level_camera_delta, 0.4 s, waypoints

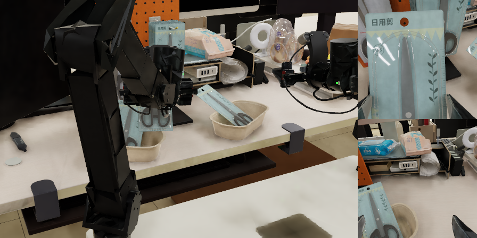R 278 347 1100, -48 13 87, 88 10 47, 88. L -57 367 1000, -18 32 93, 98 7 16, 79. Camera 517, 0 40 92, 100 0 0

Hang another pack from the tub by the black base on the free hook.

R500500500500500500501 L566466519531480503490
